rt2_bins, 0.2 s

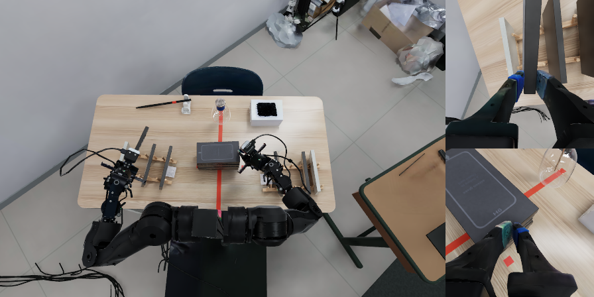R 327 -94 139, 56 61 -57, 74 -67 2, 0. L 228 349 230, 53 17 -83, -31 -88 -37, 13. Camera -37 -37 1210, 33 1 -94, 1 -100 -1

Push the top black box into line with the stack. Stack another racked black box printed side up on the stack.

0 128 128 127 128 128 128 255 133 110 126 143 113 108 255
